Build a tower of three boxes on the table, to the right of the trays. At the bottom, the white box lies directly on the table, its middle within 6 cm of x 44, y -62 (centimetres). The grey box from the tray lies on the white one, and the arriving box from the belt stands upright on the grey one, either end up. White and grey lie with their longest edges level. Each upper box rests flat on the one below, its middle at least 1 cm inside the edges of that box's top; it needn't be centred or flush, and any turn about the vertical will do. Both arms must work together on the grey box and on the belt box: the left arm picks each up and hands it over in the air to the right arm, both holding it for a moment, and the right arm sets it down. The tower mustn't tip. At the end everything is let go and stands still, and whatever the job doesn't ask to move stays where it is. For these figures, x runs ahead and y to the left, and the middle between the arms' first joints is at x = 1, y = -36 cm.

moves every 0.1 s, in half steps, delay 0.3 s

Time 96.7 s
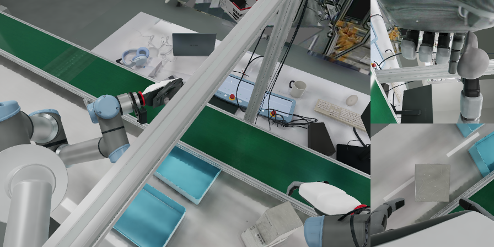C555 R588712315470595493462495593098 L503692408584500446554500584100

hold
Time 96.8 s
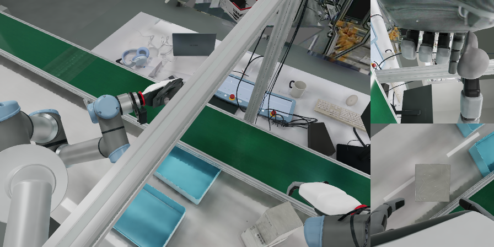C555 R589713315470595493462495593098 L503692408584500446554500584100

done
